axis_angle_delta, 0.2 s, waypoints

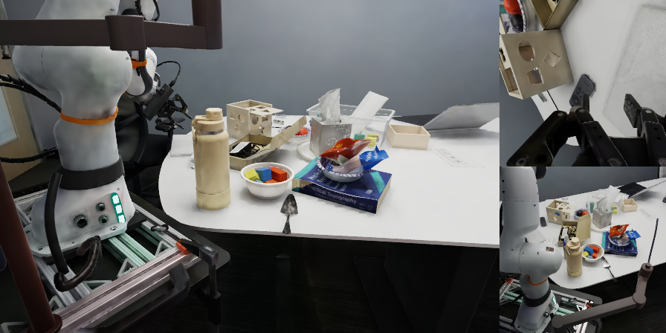R 483 328 108, 72 -20 -67, -60 31 -74, 45. Camera -233 -663 442, 68 62 -40, 67 -74 0

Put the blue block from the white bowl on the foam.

position: -0.5 -3.4 2.0; rotation: 0.28 0.96 0.01 6.5; gripper: 4.5
